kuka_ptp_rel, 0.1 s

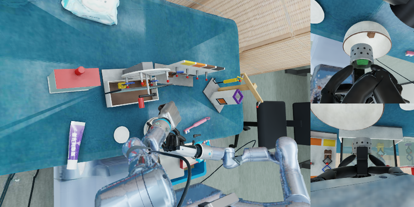R joints 41 -94 5 -95 -118 49 -94, 282 18 153, 80 22 -55, -26 97 1, 17, tips -6 99 109, -24 113 138, -25 80 84, -39 82 69, -57 80 61. L joints -71 -68 0 -107 71 32 17, 298 22 128, -54 -29 -79, 48 -88 0, 27, tips 26 93 114, 56 115 139, 46 80 85, 53 84 62, 67 80 48. Camera 347 493 797, 4 -56 -83, -4 -83 55

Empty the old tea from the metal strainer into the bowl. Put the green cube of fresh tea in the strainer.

R: GRIP(0.0)
L: PTP_REL {A1 -0.47, A2 1.71, A3 -0.39, A4 -0.53, A5 1.06, A6 -0.86, A7 -1.98}
L: GRIP(32.5)
